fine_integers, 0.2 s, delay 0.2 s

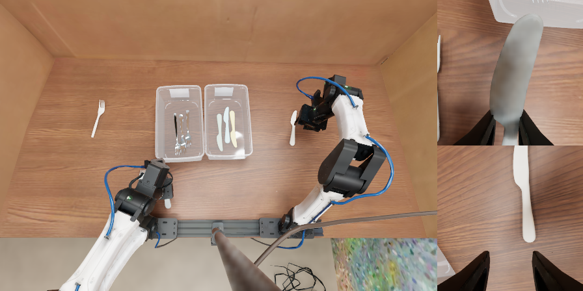R 382 -318 113, 7 18 -98, -31 -93 -19, 39. L 148 201 91, 34 -6 -94, 10 -99 10, 20. Camera 26 37 899, 32 -4 -95, 0 -100 4
38230,-31844,11279,-29150,4717,-621,3946,14774,20063,9083,30115,1698,5181,2019

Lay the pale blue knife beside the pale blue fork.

39121,-32986,8552,-30845,3266,-34,3888,13529,20182,3700,31153,66,3760,0
